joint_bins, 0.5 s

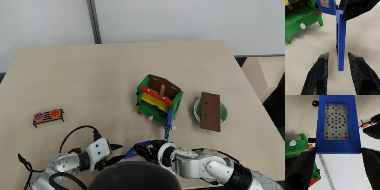R joints -44 -60 34 -40 -58 -29 49, 261 -23 130, 55 57 -61, -40 82 41, 59. L joints -12 52 -6 -37 -32 36 -39, 245 50 112, 39 -83 -40, -92 -37 -13, 26. Camera 19 2 671, 63 -3 -78, -2 -100 2

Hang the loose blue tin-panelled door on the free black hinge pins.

130 128 127 128 127 127 128 55 128 128 128 128 128 128 128 79
